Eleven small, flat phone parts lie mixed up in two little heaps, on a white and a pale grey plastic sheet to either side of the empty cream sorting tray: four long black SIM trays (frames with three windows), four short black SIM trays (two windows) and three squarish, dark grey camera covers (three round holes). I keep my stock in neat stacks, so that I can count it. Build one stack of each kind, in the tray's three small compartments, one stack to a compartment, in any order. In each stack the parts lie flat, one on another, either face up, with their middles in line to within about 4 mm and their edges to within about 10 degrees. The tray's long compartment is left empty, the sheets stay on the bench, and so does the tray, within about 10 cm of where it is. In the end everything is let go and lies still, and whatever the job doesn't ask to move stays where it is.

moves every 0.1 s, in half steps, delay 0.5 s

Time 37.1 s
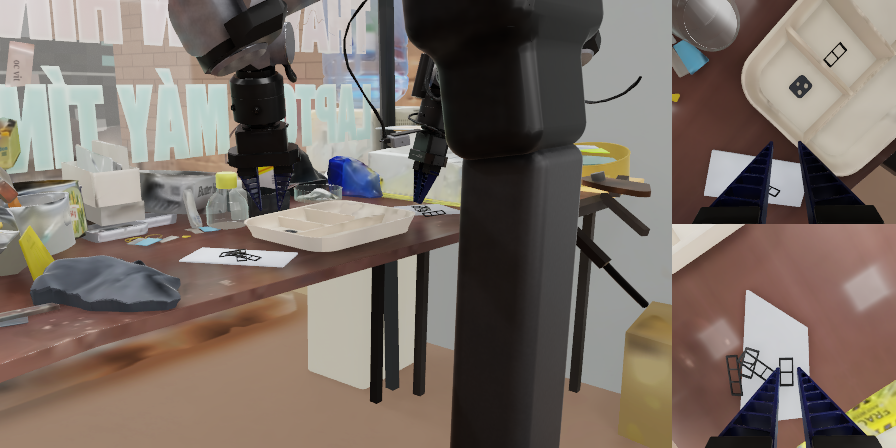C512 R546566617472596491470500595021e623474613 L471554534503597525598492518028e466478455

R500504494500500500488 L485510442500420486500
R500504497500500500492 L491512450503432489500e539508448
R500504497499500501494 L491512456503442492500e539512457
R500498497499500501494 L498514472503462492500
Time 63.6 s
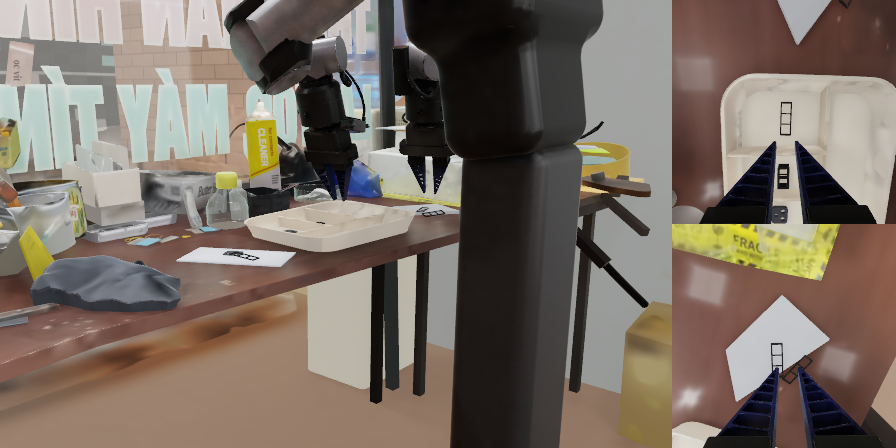C512 R553559608511595528592500462023e607489609 L501556576521595522580496440023e474485498

R494518500e487486513 L448498386503426500500e522512373
R497512500e487480515 L446500388503426500500e533510379
R500506506 L446502385503426500500
R499504501 L445504386501426501500
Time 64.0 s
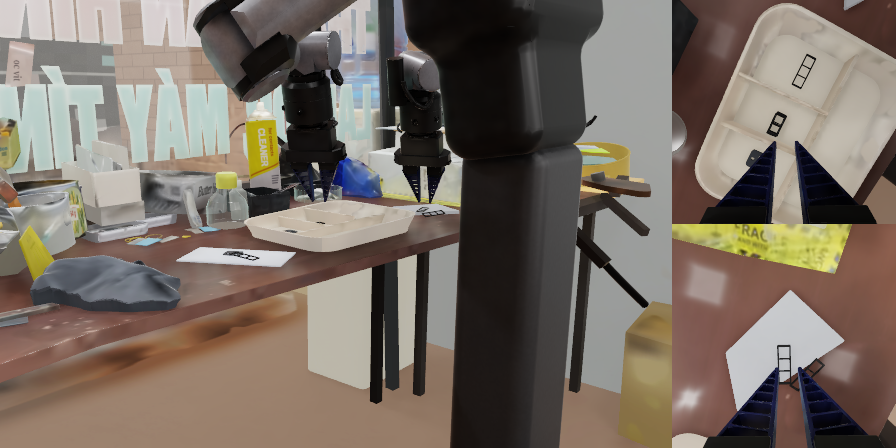C512 R550565609511595528592501462023e604488610 L489554554505595532600497494023e470487472

L444508385501424501500
R497502500500500500486e490486510 L452510402501436501500
R497502500500500500486e488482514 L460512416500446500500
R499502501500498500491 L474514444500464500500e533504465
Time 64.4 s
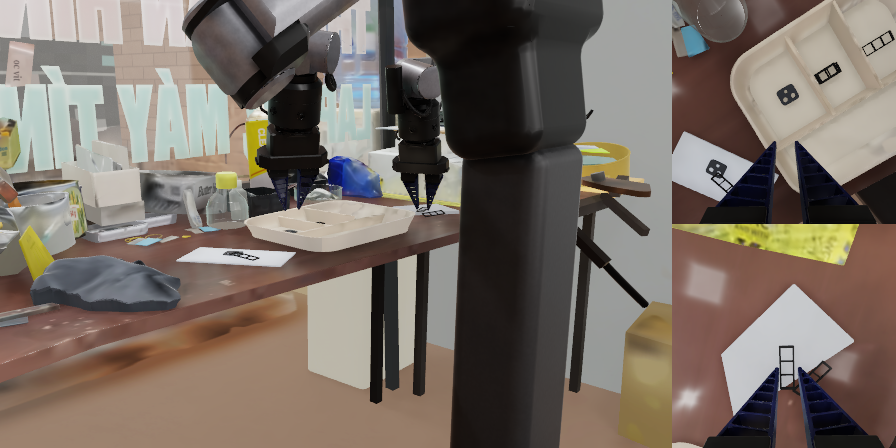C512 R549567608511595528592501462023e603486612 L477554531486594532588497547023e474487449

R499502501500500500495 L482514464499478501500e527508479
R497498500500500500495 L495510483500490500500
R497492500500500500495 L497504494
R497478497500498500504e491478514
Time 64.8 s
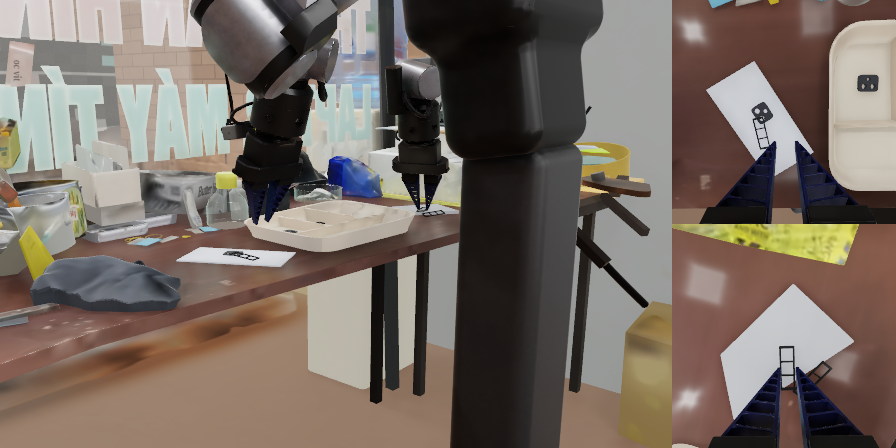C512 R549567608511595528592500462015e602485613 L467556513473593523560498580023e480485435

R496466496500494500500e488470520
R489460491500486500500
R486460483500480500500
R486468483501482501500
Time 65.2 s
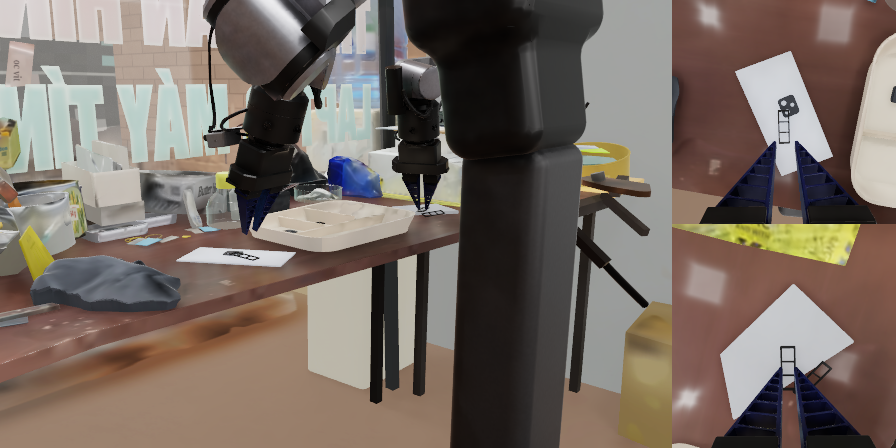C512 R549567608511595528593500462015e601483614 L466558509471593521554498584023e483485432

R490476487501486501500
R494488494500492500500e489478511
R497494500e490480510
R497498503
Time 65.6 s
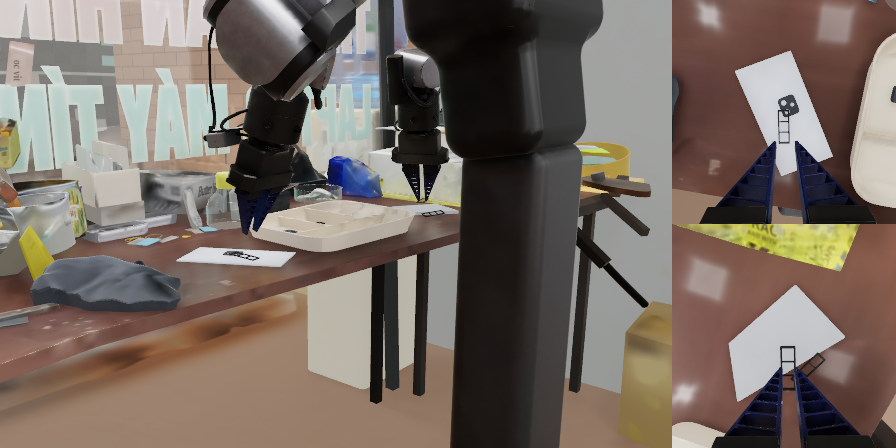C512 R548560606509595528595500470015e600479616 L466558509471593521554498584023e483485432

hold
hold
R492492497500486500500 L499506501
R485488493500474500500 L496514501
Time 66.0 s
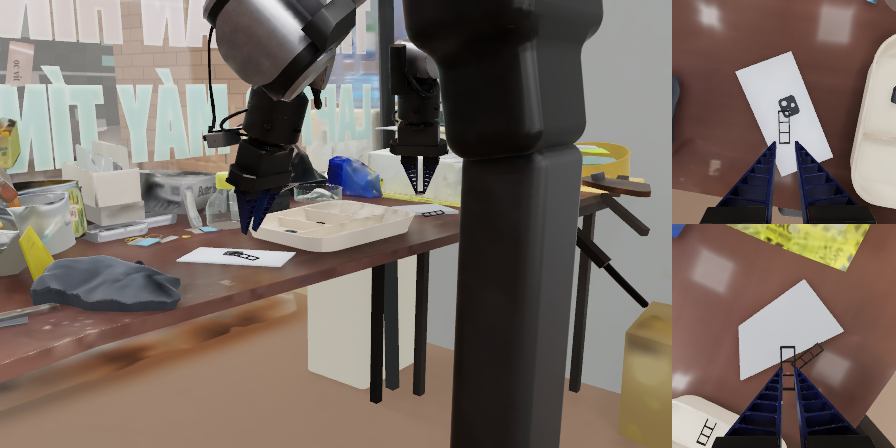C512 R547557604507595529597500476015e598477618 L465558509471593521554498584023e483485432

R473488487500452503500 L496526504
R465490484500436503500 L496532504
R461490480500428500500e486476511 L497532503
R458492480501424501500e487476510 L497530506
R458494480500424503500 L499524504
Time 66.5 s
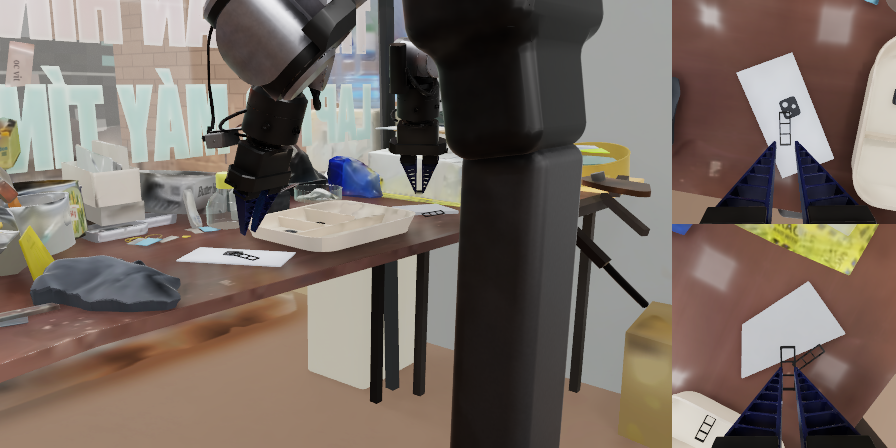C512 R545556604505595530599500485015e597475618 L464559510470593521554498584023e484486432

R459498478499424501500 L500520503
R458498480499424501500 L501514501
R459500481499424501500 L504510501
R459500481500424500500e494492503 L504506501
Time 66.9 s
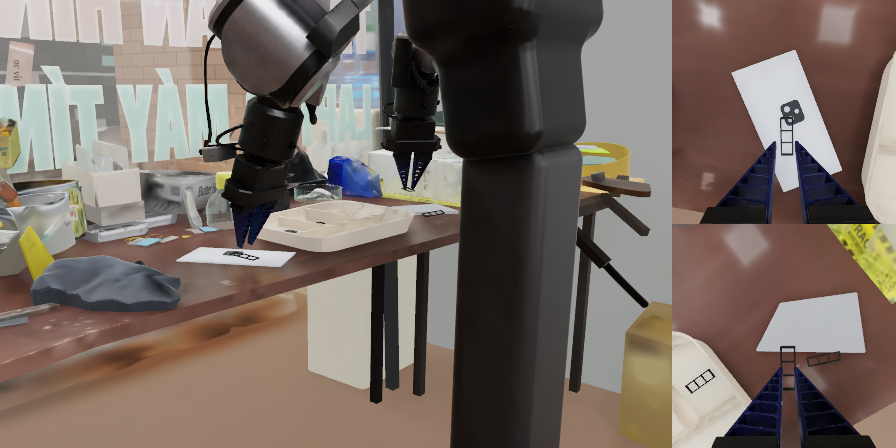C512 R537554600488595527593501536015e595472620 L463565510471593521554498584023e485488433

R459500481500426500500e492496500 L504504501
R455500477497426503500 L504504501501500499486
R455502480497424503500 L504502501501500499486
R456504481499426501500 L503502500499500499492
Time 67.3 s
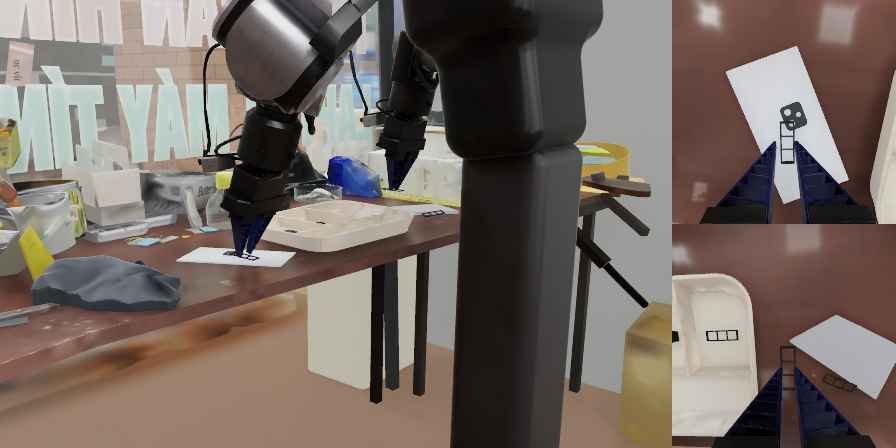C512 R528554594474596515558503582015e594468621 L463568510471593521554498584023e485489433

R456506481500426500500 L503500500499500499495
R458506480500426500500 L501496501500500500495
R456508481499426499500 L501490501500500500495
R462510484499436499500e455518485 L506476503500504500504
